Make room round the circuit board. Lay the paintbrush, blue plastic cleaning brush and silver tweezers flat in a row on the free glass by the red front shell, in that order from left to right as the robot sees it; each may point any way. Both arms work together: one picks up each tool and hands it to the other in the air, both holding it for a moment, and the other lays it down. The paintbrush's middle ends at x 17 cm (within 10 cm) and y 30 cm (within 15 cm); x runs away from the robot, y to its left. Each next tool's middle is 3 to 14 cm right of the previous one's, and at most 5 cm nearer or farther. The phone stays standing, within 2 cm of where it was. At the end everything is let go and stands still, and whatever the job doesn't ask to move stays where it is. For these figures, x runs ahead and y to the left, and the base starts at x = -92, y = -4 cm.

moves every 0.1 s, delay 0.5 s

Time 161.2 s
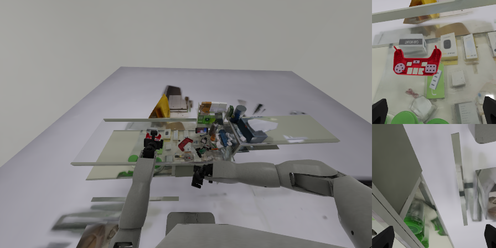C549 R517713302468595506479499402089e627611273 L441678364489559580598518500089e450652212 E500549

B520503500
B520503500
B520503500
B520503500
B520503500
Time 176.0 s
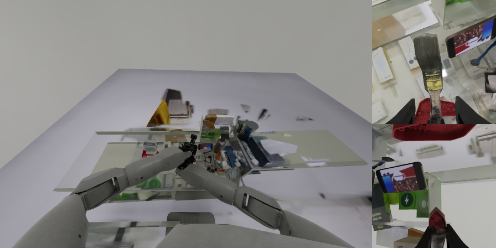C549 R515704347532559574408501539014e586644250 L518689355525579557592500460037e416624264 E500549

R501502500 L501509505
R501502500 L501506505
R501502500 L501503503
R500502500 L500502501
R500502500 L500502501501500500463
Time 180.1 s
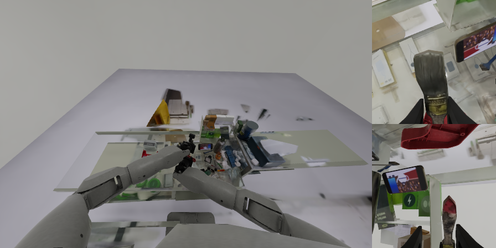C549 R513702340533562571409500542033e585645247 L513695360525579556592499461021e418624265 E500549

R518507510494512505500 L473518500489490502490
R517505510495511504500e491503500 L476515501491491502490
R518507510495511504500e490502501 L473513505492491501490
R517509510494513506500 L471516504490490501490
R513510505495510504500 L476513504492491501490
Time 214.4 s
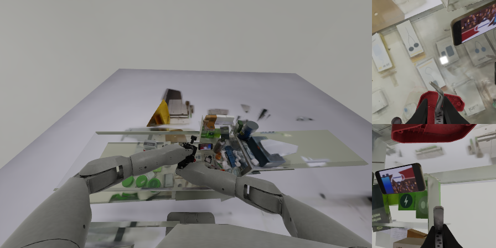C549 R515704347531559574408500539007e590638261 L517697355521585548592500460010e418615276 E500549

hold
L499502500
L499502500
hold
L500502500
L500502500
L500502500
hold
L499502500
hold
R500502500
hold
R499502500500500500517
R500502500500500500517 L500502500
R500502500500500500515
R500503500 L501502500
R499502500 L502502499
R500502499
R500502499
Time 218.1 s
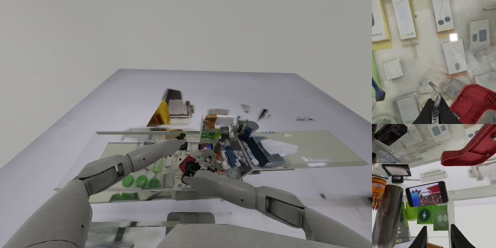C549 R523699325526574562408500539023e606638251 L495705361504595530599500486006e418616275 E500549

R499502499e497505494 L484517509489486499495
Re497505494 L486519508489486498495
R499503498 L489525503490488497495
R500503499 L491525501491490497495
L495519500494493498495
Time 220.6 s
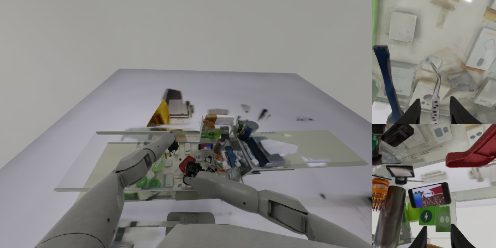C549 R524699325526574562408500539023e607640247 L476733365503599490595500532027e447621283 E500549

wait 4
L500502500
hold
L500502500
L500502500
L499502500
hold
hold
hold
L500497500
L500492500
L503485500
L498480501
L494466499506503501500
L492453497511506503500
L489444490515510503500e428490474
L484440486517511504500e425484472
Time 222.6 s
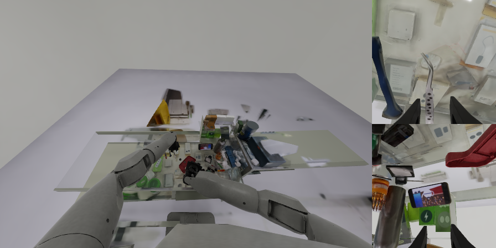C549 R524699325526574562408500539023e607640247 L478731364503599489595501530027e444621282 E500549

L483446485517510504500e433481475
L485453485515509503500e442479479
L489470489510506502500e462485487
L492487495504503501500e482493494
L493498502
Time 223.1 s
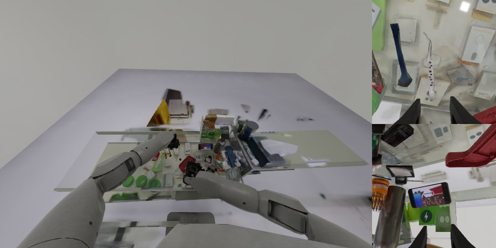C549 R524699325526574562408500539023e607640247 L477714363500600501597500524027e426618277 E500549

L502500501
L503500501
L502500501
L502500501
hold
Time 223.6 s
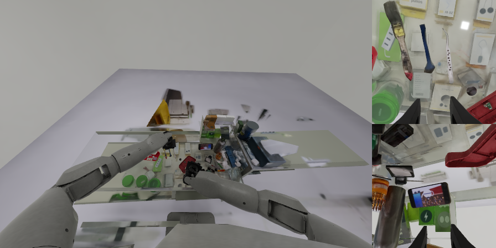C549 R524699325526574562408500539023e607640247 L471701358497599516599501515027e407612270 E500549

hold
hold
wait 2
L500502500
L500502500
L500502500
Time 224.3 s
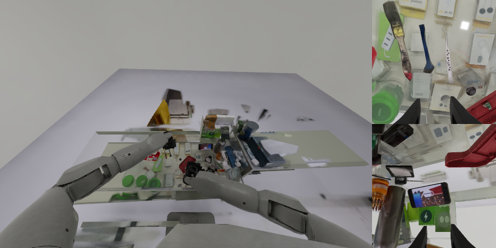C549 R524699325526574562408500539023e607640247 L471701358497599516599501515027e408612270 E500549

hold
hold
L500502500
L499502500
L499502500
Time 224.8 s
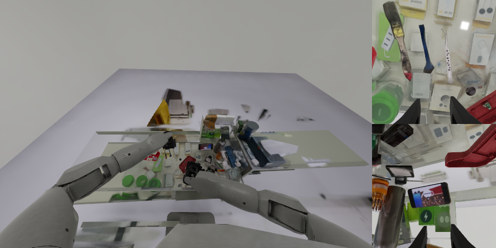C549 R524699325526574562408500539023e607640247 L471701358497599516599500515027e408612270 E500549

L499502500
L499502500
hold
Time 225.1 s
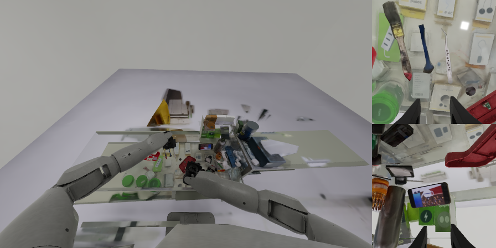C549 R524699325526574562408500539023e607640247 L471701358497599516599500515027e408612270 E500549

done
